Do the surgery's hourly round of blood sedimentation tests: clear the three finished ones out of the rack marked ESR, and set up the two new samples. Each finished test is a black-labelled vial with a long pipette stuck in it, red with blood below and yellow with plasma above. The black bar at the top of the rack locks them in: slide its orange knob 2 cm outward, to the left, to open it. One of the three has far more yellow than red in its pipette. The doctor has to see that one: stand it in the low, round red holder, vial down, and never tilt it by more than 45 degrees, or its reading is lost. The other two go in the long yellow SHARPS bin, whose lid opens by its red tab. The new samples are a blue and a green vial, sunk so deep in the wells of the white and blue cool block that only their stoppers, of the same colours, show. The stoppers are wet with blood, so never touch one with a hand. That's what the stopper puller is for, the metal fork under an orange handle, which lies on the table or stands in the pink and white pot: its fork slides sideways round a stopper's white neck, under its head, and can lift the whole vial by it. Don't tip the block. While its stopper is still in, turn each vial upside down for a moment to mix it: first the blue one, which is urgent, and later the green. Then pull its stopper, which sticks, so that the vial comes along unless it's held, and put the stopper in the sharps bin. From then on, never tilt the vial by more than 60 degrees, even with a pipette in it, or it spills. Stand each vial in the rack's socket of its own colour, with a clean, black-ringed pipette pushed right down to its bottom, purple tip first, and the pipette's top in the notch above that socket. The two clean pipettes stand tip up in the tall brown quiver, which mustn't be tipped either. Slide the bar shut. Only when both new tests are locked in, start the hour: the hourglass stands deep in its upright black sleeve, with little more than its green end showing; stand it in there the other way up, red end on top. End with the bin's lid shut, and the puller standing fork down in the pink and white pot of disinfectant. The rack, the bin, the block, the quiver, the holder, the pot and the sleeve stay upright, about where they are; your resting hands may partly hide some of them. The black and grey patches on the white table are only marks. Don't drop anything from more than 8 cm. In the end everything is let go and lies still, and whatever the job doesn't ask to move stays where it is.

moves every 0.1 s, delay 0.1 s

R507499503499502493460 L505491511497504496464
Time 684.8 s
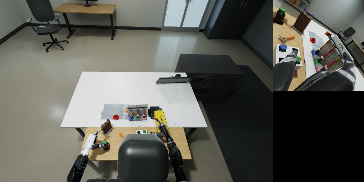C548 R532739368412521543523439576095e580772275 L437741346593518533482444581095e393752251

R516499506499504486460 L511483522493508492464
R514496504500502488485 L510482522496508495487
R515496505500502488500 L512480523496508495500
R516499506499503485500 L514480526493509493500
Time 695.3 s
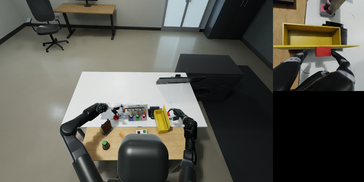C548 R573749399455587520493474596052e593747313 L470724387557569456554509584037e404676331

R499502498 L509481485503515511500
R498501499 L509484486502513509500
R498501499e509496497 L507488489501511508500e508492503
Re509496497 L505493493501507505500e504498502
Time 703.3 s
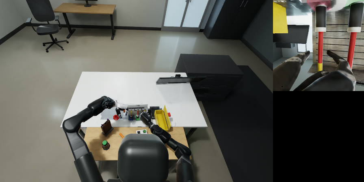C548 R521760413516516597401500517037e582746320 L475714377523581446574521563037e410667333

R498499500499500501471
R499499500500500501495
hold
hold
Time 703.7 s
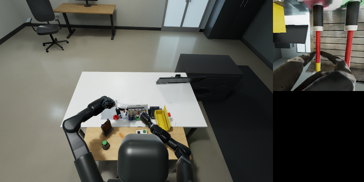C548 R520760413515517597401499515008e582746320 L475714377523581446574521563037e410667333

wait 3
R501494500499500500500
R501487500
R501484499
R500482499
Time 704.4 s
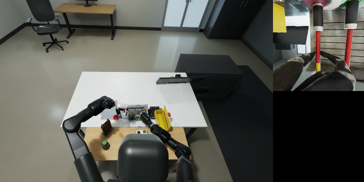C548 R520758412515519597401499516008e583745321 L475714377523581446574521563037e410667333

R500488496501500499500
R502494494
R503497480
R505499468
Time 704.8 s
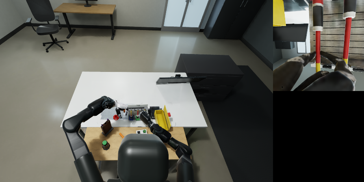C548 R519752410515517597401498516008e585745320 L475714377523581446574521563037e410667333

R506502476
R511500484496501497500
R516493487494503496500
R522479491490504496500
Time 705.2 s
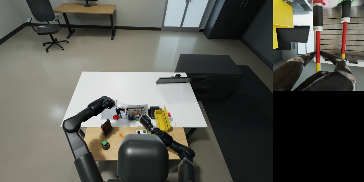C548 R521754400517524596401501517008e590743318 L475714377523581446574521563037e410667333

R529471497486505495500e525456519
R534467503487506494500e526446523
R537466507489506491500
R537472507487507492500
